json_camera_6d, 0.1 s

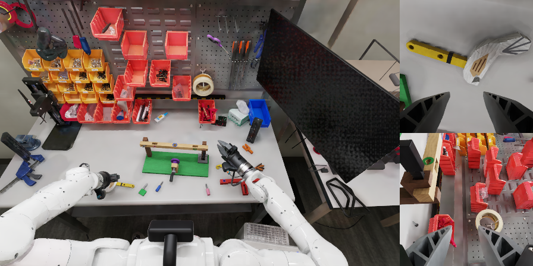R 102 53 1017, -62 -63 47, 6 -64 -77, 31. L -449 229 1033, -3 17 98, -98 18 -6, 39. Camera 1046, 3 -62 -78
{"right": {"position": [0.102, 0.053, 1.017], "rotation": [-0.785, 0.444, -0.433, 0.061, -0.639, -0.767], "gripper": 0.031}, "left": {"position": [-0.449, 0.229, 1.033], "rotation": [0.184, 0.969, -0.163, -0.982, 0.177, -0.060], "gripper": 0.039}}

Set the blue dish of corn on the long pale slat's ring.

{"right": {"position": [0.102, 0.053, 1.017], "rotation": [-0.785, 0.443, -0.432, 0.062, -0.638, -0.767], "gripper": 0.031}, "left": {"position": [-0.486, 0.237, 1.035], "rotation": [0.262, 0.945, -0.195, -0.962, 0.239, -0.134], "gripper": 0.039}}
